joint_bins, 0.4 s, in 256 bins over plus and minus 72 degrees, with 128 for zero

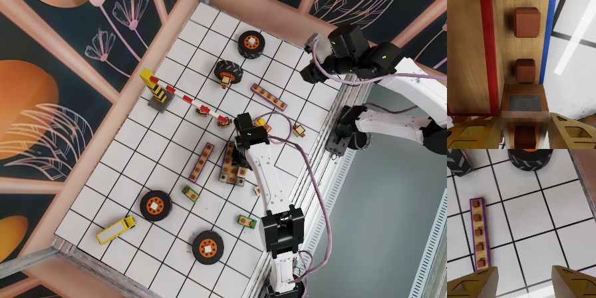R joints -17 54 51 -52 0 0, 239 -375 183, 54 -17 -83, -28 -96 1, 43. L joints -50 135 117 -80 -4 26, 284 -8 48, -5 16 -99, -97 -24 1, 31. Camera 302 123 924, 8 -16 -98, -89 -46 0

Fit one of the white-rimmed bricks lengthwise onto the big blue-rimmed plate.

128 128 128 128 128 128 118 129 123 131 121 127 128 142
